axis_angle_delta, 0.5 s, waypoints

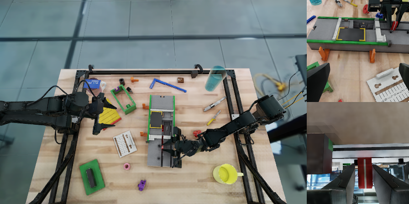R -109 -37 67, 4 85 -53, -100 6 2, 19. L 12 198 179, 2 -84 -54, -100 -2 0, 81. Camera -262 10 937, 42 0 -91, 0 -100 -1

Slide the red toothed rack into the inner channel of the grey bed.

right position: 0.9 0.0 0.0; rotation: 0.26 -0.90 0.36 0.6; gripper: 1.8
left position: 0.0 0.0 0.0; rotation: -0.99 -0.06 0.12 0.4
